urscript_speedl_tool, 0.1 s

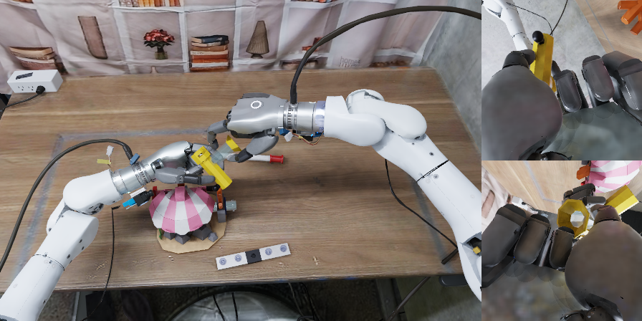R -34 613 446, -45 89 -1, 74 37 -55, 28, tips -47 -146 233, -47 -184 233, -14 -138 140, 5 -143 133, 21 -150 124. L -53 644 412, 86 8 -50, 47 24 85, 25, tips -65 151 220, -64 185 220, -32 150 130, -10 154 129, 2 168 110. Camera 875, 0 82 57, 100 0 0

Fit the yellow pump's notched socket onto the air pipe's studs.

speedl(in_tool([-0.003, 0.000, -0.003, -0.01, -0.01, -0.04]), a=5) # right
rq_move(143) # right
set_thumb([0.000, 0.000, 0.000]) # right
set_index([0.000, 0.000, 0.000]) # right
set_middle([0.000, 0.000, 0.000]) # right
set_ring([0.000, 0.000, 0.000]) # right
set_little([0.000, 0.000, 0.000]) # right
speedl(in_tool([-0.001, 0.001, -0.004, 0.00, 0.00, 0.00]), a=5) # left
rq_move(212) # left
set_thumb([0.000, 0.000, 0.000]) # left
set_index([0.000, 0.000, 0.000]) # left
set_middle([0.000, 0.000, 0.000]) # left
set_ring([0.000, 0.000, 0.000]) # left
set_little([0.000, 0.000, 0.000]) # left
